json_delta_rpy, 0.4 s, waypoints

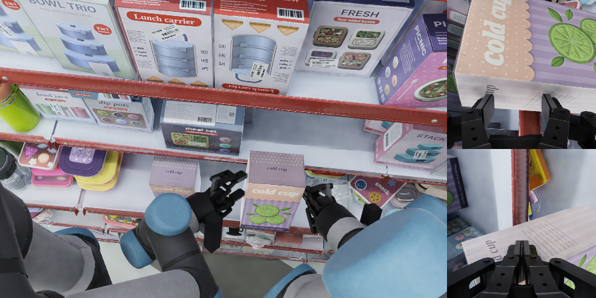R 354 -148 401, 67 35 -66, -70 -1 -71, 1. L 358 8 388, 65 -66 -37, -50 0 -87, 50. Camera 78 31 1291, 38 3 -93, 11 -99 2

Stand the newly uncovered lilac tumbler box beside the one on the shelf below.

{"right": {"position": {"x": -4.1, "y": 29.5, "z": -122.6}, "rotation": {"roll": 1.3, "pitch": 3.2, "yaw": 0.3}, "grip": 0.00}, "left": {"position": {"x": -3.0, "y": 15.2, "z": -120.4}, "rotation": {"roll": 0.3, "pitch": -2.7, "yaw": 0.4}, "grip": 0.58}}
